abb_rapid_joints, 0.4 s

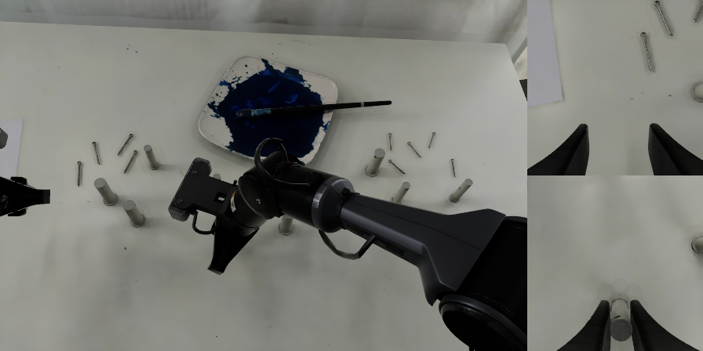R joints 42 113 -77 10 41 -27, 266 55 69, 12 31 -94, 94 -33 1, 13. L joints 21 85 -39 -27 28 40, 301 377 108, 47 0 -88, 1 -100 1, 39. Camera 4 0 716, 49 -1 -87, 2 -100 2
T_ROB_R: MoveAbsJ [42.3,112.7,-76.9,9.6,40.9,-26.7], vmax, fine, tool0;
T_ROB_R: g_MoveTo 13.0;
T_ROB_L: MoveAbsJ [21.3,84.6,-38.6,-26.8,27.5,39.8], vmax, fine, tool0;
T_ROB_L: g_MoveTo 39.2;

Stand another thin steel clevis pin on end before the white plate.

T_ROB_R: MoveAbsJ [42.5,115.7,-80.6,11.2,40.3,-28.2], vmax, fine, tool0;
T_ROB_R: g_MoveTo 0.0;
T_ROB_L: MoveAbsJ [21.8,84.7,-38.6,-27.2,26.7,40.2], vmax, fine, tool0;
T_ROB_L: g_MoveTo 39.7;
